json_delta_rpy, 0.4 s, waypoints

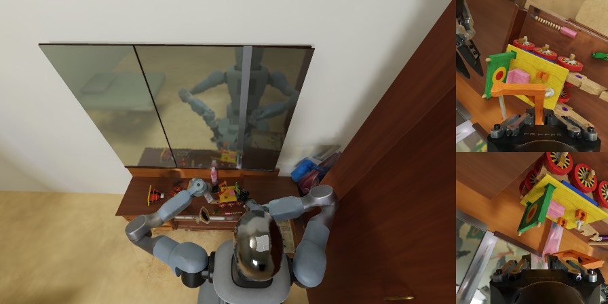R 523 42 208, 79 43 -44, -58 76 -30, 25. L 527 162 174, 43 -35 -84, -36 78 -51, 13. Camera -124 76 1340, 66 2 -75, 3 -100 0

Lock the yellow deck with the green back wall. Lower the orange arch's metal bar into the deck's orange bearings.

{"right": {"position": {"x": 10.3, "y": -8.3, "z": -12.0}, "rotation": {"roll": -1.8, "pitch": 20.5, "yaw": -18.3}, "grip": 0.25}, "left": {"position": {"x": 2.6, "y": 11.5, "z": -17.9}, "rotation": {"roll": 25.0, "pitch": -9.2, "yaw": -6.8}, "grip": 0.00}}
